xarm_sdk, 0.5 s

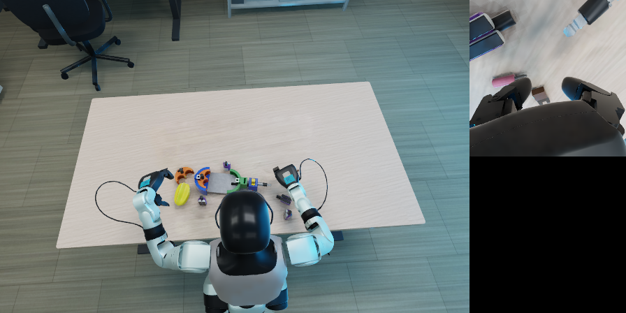R 337 -183 46, 33 -13 -94, 77 61 19, 36, tips -12 59 127, -12 103 125, -47 42 56. L 263 267 172, -4 -49 -87, 100 -8 0, 90, tips 18 27 125, 20 132 131, 46 40 54. Camera -112 27 1105, 47 -1 -88, -5 -100 -2
right.set_servo_cartesian([337.1, -182.8, 45.7, 168.8, 17.5, 125.1])
right.set_gripper_position(316)
right.move_thumb(-12.0, 59.1, 127.0)
right.move_index(-11.8, 103.2, 125.1)
right.move_middle(-46.9, 42.4, 55.6)
left.set_servo_cartesian([262.5, 267.3, 172.3, -180.0, 29.1, 85.4])
left.set_gripper_position(811)
left.move_thumb(18.3, 26.6, 124.9)
left.move_index(19.7, 132.3, 130.6)
left.move_middle(45.8, 39.6, 54.2)

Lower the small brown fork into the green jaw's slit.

right.set_servo_cartesian([345.7, -209.7, 37.2, 175.1, 31.6, 135.2])
right.set_gripper_position(376)
right.move_thumb(-12.0, 59.5, 127.0)
right.move_index(-11.7, 102.8, 125.0)
right.move_middle(-46.9, 42.4, 55.5)
left.set_servo_cartesian([261.5, 270.1, 173.8, -180.1, 29.7, 85.6])
left.set_gripper_position(850)
left.move_thumb(18.1, 27.3, 125.1)
left.move_index(19.6, 131.6, 130.8)
